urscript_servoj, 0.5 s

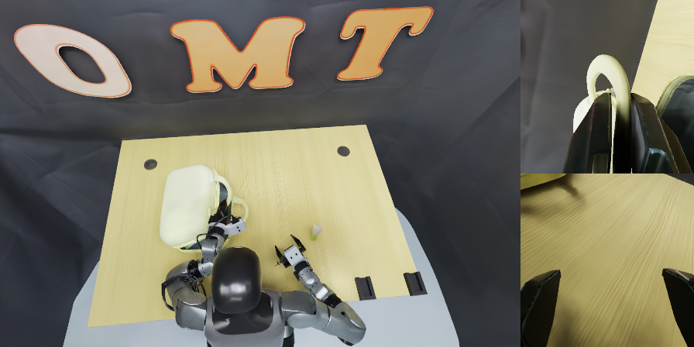R joints 11 -54 22 -25 23 -9 -7, 243 -147 77, 87 41 -27, 47 -86 21, 65. L joints -50 34 -49 -42 71 70 -52, 345 61 229, 96 -23 -18, -23 -20 -95, 9. Camera -84 -29 1156, 50 -3 -86, -5 -100 1
servoj([0.1836, -0.9474, 0.3917, -0.4318, 0.4093, -0.1563, -0.1217]) # right
rq_move(53) # right
servoj([-0.8680, 0.5981, -0.8497, -0.7386, 1.2380, 1.2206, -0.9101]) # left
rq_move(226) # left

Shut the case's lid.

servoj([0.3025, -0.9058, 0.3520, -0.3752, 0.4412, -0.2804, -0.1635]) # right
rq_move(52) # right
servoj([-0.8760, 0.5381, -0.9882, -0.6159, 1.3707, 1.2392, -0.8907]) # left
rq_move(242) # left
